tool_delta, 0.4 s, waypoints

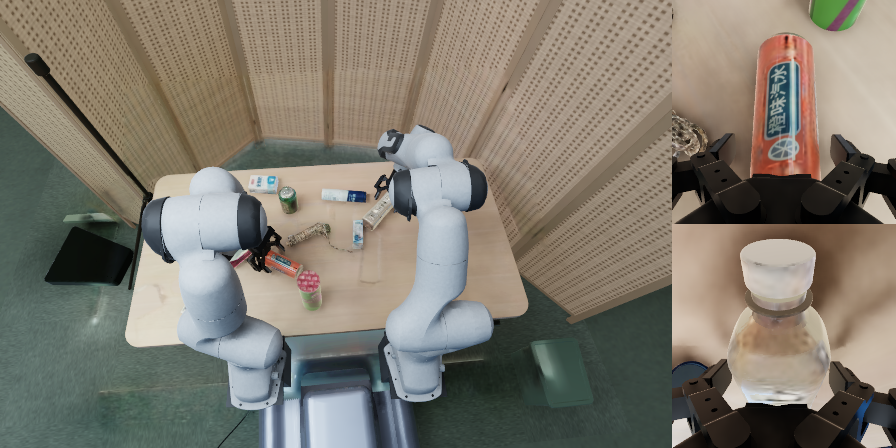R 196 1195 737, -35 85 -41, 76 0 -65, 85. L -217 1189 498, 47 85 -24, -45 0 -89, 85. Camera 1218, 0 88 48, 100 0 0

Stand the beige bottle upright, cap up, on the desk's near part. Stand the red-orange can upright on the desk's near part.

R497501497500501500500 L500501500500500500500
